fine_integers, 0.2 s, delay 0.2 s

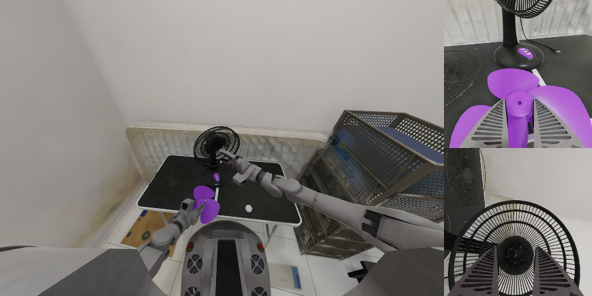R 453 24 307, 65 76 -2, -13 13 98, 71. L 289 164 55, 77 -24 -60, -30 -95 -1, 50. Base. Camera -108 24 811, 78 0 -62, 0 -100 0
45292,2358,30730,4924,18259,16785,7076,28886,16401,5501,26653,-4120,13377,4975,0,0,0

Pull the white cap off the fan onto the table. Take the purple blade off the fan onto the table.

45269,2378,30726,4924,18258,16788,7202,28993,16414,5060,26626,-4028,13369,6978,-1,17,-4
